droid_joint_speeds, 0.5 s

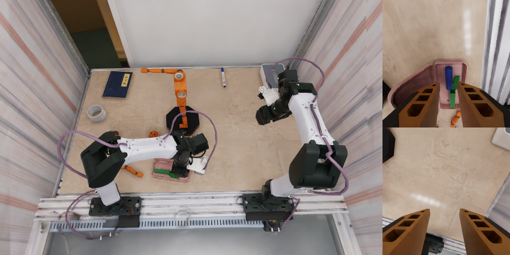R joints -5 84 75 -67 -7 -24, 300 -313 181, 24 9 -97, 34 -94 0, 50. L joints -64 100 65 -54 0 36, 135 33 54, 1 -2 -100, -98 18 -1, 29. Camera -171 4 939, 50 -1 -87, -2 -100 0

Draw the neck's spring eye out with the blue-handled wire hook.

[0.00, 0.00, 0.00, 0.00, 0.00, 0.00, 0.47, 0.00, 0.04, -0.08, 0.11, 0.00, 0.00, 0.70]
